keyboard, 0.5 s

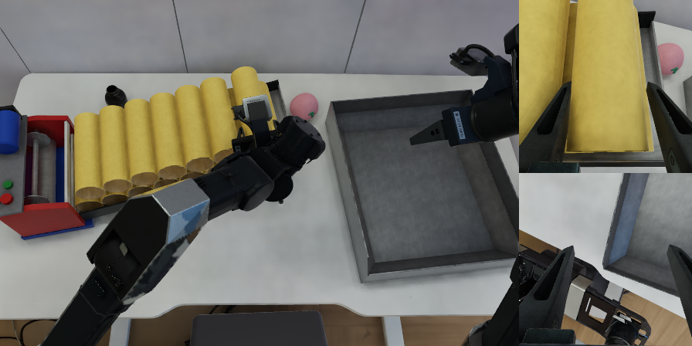R 275 556 356, -41 87 26, 89 32 33, 75. L 8 691 459, -12 49 86, 97 -11 20, 61. Camera 863, 1 88 47, 100 -1 0

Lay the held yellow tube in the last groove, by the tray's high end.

L> a6 r47 s22 z17
